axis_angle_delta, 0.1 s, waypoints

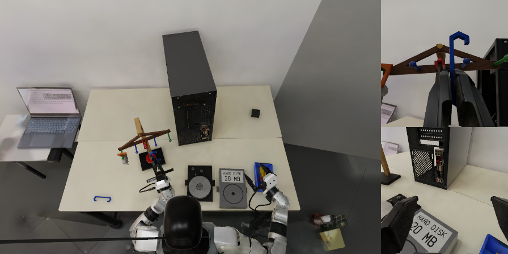R 280 -296 184, 85 52 -8, 52 -85 4, 81. L 299 133 277, 67 31 68, 32 -94 11, 4. Camera -83 -37 1147, 53 2 -85, -1 -100 -3

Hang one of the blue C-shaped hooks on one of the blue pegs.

right position: 0.0 0.0 0.0; gripper: 8.1
left position: 0.1 -1.0 0.2; rotation: 0.10 -0.27 -0.96 1.5; gripper: 0.0
